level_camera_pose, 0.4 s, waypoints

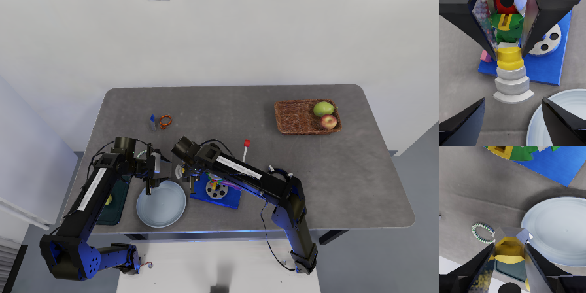R -142 799 412, -36 87 33, 2 36 -93, 27. L -207 792 403, 62 74 28, 1 35 -94, 53. Camera 986, -2 85 53, 100 3 0
R464700353464587533502536407027 L448698351562574528501535406053

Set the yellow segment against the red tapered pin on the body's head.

R464700353464587533502536407000 L451703354563573526503532405054
